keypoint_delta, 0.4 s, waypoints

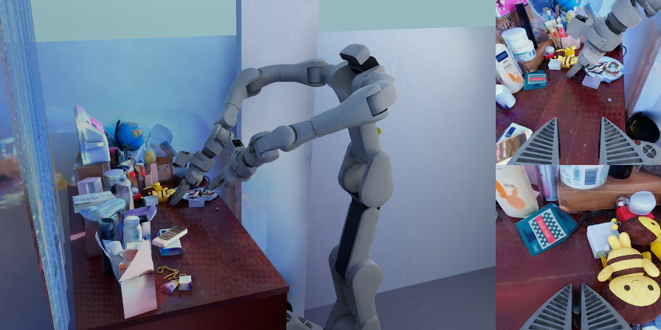R -303 834 1847, -58 80 -13, -21 0 98, 8. L -100 672 1621, -45 64 62, 84 6 54, 54. Camera 853, 0 34 94, 100 0 0

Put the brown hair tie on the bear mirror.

R501424487501499496499499505 L500500500504500503496499498
